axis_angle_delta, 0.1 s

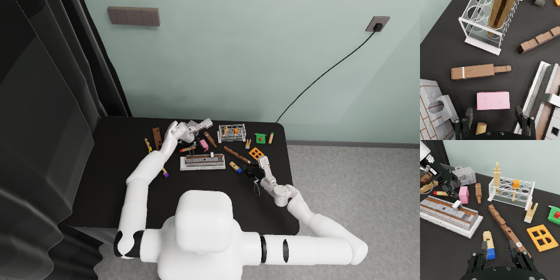R 449 -230 141, 78 45 -43, 50 -86 0, 35. L 622 35 59, 27 -42 -87, -85 -53 0, 71. Camera -137 -11 1309, 53 0 -85, 3 -100 3

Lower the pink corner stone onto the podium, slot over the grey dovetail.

right position: 0.1 0.0 0.1; rotation: -0.59 -0.67 0.45 0.1; gripper: 3.6
left position: 0.2 -0.2 -0.5; rotation: 0.41 -0.10 0.91 0.1
